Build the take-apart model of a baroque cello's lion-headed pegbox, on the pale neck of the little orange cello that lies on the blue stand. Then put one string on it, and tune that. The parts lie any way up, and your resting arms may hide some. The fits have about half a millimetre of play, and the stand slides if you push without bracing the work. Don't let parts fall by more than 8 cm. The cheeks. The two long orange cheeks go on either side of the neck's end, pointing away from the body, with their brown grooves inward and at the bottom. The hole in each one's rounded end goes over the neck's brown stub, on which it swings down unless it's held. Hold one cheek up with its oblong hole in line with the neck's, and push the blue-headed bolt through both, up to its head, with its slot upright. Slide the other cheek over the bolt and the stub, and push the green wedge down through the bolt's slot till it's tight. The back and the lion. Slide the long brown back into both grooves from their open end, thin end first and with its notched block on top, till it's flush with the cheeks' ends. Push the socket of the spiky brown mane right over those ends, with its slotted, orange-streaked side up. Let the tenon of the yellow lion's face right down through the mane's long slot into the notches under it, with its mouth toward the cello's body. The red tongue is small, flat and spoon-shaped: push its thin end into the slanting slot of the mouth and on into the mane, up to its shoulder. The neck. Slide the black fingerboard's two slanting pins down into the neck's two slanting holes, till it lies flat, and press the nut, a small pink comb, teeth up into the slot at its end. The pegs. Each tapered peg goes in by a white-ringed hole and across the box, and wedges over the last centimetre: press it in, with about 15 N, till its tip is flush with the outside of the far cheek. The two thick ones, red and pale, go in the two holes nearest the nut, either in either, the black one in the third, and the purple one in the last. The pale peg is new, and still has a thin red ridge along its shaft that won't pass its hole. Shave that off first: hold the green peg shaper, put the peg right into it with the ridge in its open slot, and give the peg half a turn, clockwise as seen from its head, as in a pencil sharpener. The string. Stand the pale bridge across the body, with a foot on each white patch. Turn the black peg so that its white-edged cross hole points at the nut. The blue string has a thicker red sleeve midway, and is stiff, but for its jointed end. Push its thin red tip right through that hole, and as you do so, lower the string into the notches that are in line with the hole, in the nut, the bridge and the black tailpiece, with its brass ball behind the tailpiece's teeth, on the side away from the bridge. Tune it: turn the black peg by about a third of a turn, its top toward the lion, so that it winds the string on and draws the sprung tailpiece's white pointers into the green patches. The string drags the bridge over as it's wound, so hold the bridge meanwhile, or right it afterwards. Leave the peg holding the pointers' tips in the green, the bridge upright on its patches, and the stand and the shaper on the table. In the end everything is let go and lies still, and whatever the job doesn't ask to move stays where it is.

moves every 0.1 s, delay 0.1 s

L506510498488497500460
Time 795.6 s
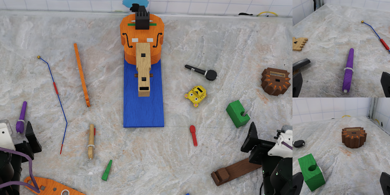C562 R583690329516524596598506482093 L415696331478532592597496524092

L512520497475494499460
L527501515474494498460
L535486528475493498475
L544488534474493498485
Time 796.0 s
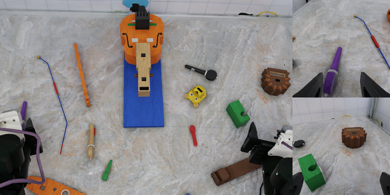C562 R583690329516524596598506482093 L426692339482546587597496522031

L547493535474493498500
L547508535473494499500
L546515535474494499500
L540518532479495499500
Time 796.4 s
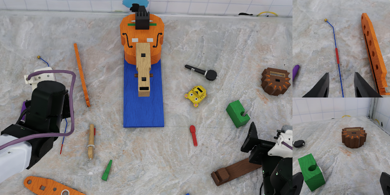C562 R583690329516524596598506482093 L446687356485563576597497522029

L536518529483496500500
L525514522488497500500
L520510519492498500500
L510506509495498500500
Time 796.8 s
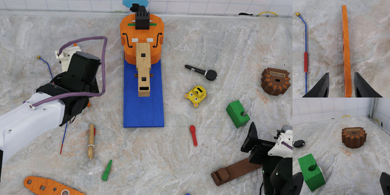C562 R583690329516524596598506482093 L457691367485572568597498524029

L505504503497498501500
L502503498497499501500
L502502499
hold
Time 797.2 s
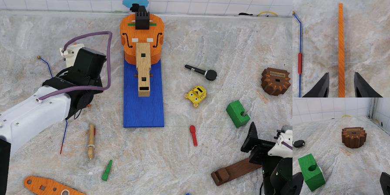C562 R583690329516524596598506482093 L458692367484573566597499525029

L501501501
L501501501
hold
hold
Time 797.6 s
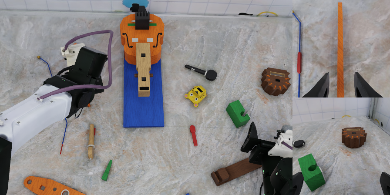C562 R583690329516524596598506482093 L458692367484574565597499525029

hold
hold
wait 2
L498512495489500498500
L497526488478500495500
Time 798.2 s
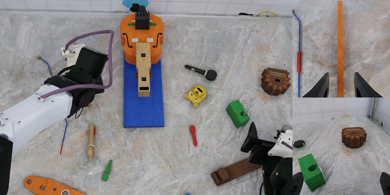C562 R583690329516524596598506482093 L458692367484575564597500525029

L497535496478501494500
L494540503482501495500
L490537507489500497500
L491529510494500498500
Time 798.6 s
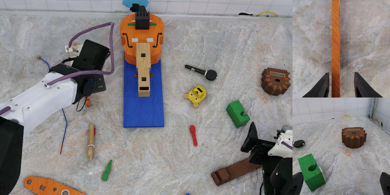C562 R583690329516524596598506482093 L458704369485586550597502526029

L494520508497500498500
L495514509
L496507507
L497503507
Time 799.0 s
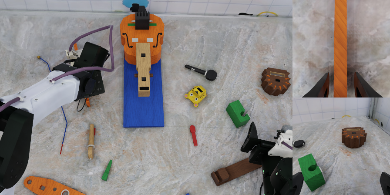C562 R583690329516524596598506482093 L457709370485587547596503526029

L498501506
L498501505
L498501505
L498502505
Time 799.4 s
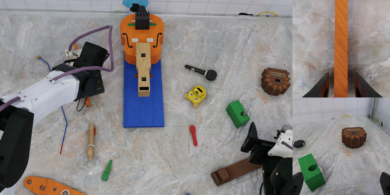C562 R583690329516524596598506482093 L457708371486587548596501527029

L498502504
L498502502
L500502500
L500503498
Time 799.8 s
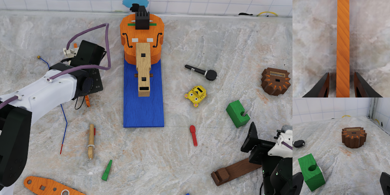C562 R583690329516524596598506482093 L457708372488586549597499526029

L500503497
L499503497
L499503497
L499503497
L499503497
L499503498
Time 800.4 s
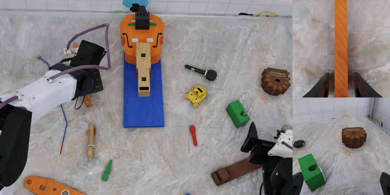C562 R583690329516524596598506482093 L457708372488586549597499525029

L499501499
L500501499
hold
L500500499499500500471
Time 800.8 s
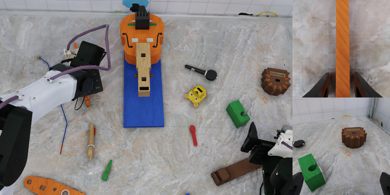C562 R583690329516524596598506482093 L457709371487587548597500525029

L500499500500500500471
L500499500500500500490
L500499500500500500492
L500499500500500500492
L500499500500500500492
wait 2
L498487496498500501492
L497476492496500502492
L499465496498500501492
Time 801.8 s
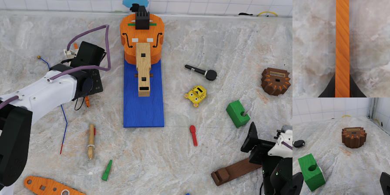C562 R583690329516524596598506482093 L456709371487587547597501525009

L501455502501500499492
L502459504503500499492
L502463505505500498492
L501468503505500498492
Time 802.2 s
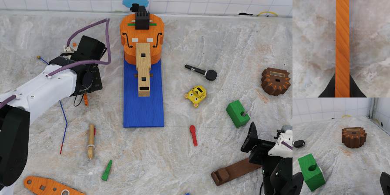C562 R583690329516524596598506482093 L456706370486589544597503525009

L501469503505500498492
L502469504505500498492
L502469504506500498492
L502471506506500498492
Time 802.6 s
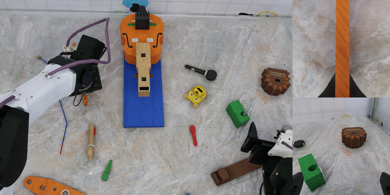C562 R583690329516524596598506482093 L456703370486589544597503525009

L502478506505500498492
L501490504
hold
L499506498
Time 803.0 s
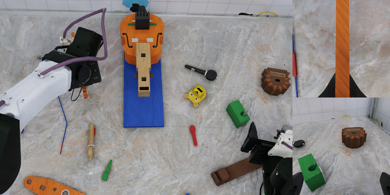C562 R583690329516524596598506482093 L457696372488587549597499525009

L499506499
L499506499
L499505499
L500505499
L499505499
L499505499
L500505499
L500505499
L500505499
L499505499
L500505499
L500505499
L500504499
L499504499
R482507500492492509460 L516495496501507490491
R465514499485483517460 L532486494503515479491
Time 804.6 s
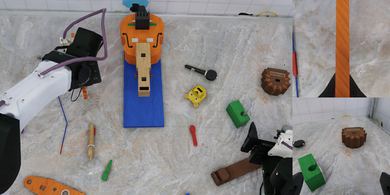C562 R582691328514527595598508483064 L458699370492588546597497523009

R448492507487475526465 L545467489506521468491
R436473514490469532485 L554440489512525461491
R431460517492467534492 L557419491517526456492
R429456515493465535500 L558414490519526455491
